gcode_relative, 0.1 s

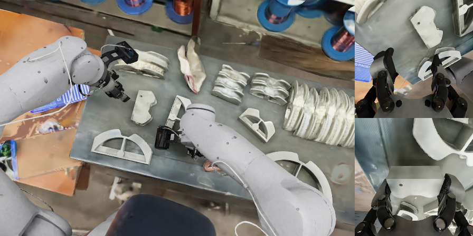R 385 3 170, 1 -3 -100, 97 25 0, 94. L 432 281 252, 11 -23 -97, -43 -89 16, 67. Camera 200 -4 1213, 22 9 -97, 37 -93 0

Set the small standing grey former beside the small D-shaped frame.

T1 G91 G1 X0.5 Y0.3 Z0.9 A0.0 B0.0 C0.0 S53.7
T2 G91 G1 X0.0 Y0.0 Z0.0 A0.0 B0.0 C0.0 S68.0
